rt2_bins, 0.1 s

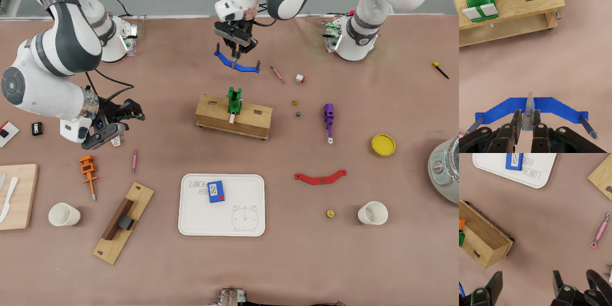R 475 -290 262, -22 34 -91, 34 -85 -40, 59. L 158 21 175, 13 -12 -98, -40 -91 6, 14. Camera 852 20 1050, -33 -2 -94, -1 100 -2

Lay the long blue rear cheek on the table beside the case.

0 133 113 118 122 125 127 74 122 128 118 132 133 134 255
